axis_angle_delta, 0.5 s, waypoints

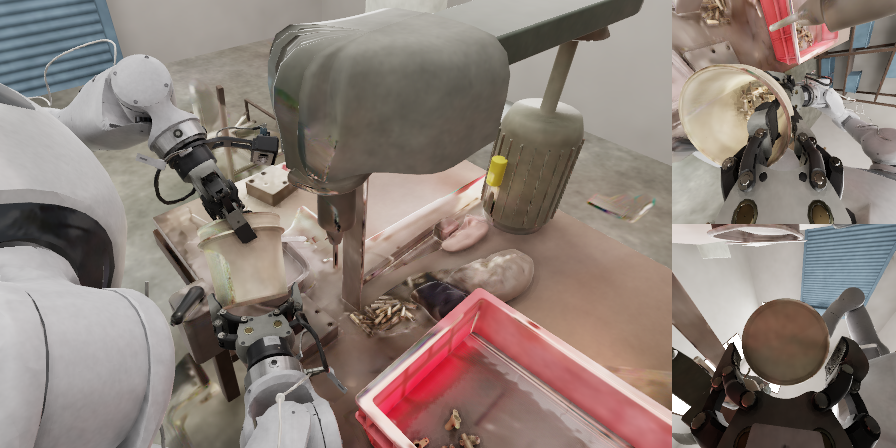R 254 -76 168, 47 88 -5, -88 47 3, 121. L 274 -54 256, 3 -77 -63, -28 -61 74, 10. Camera 13 -484 687, 55 53 -64, 69 -72 0

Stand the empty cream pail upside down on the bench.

right position: 0.4 0.5 0.1; rotation: 0.47 -0.66 0.58 0.7
left position: 0.0 0.0 -0.1; rotation: 0.51 -0.74 0.44 0.1; gripper: 0.0
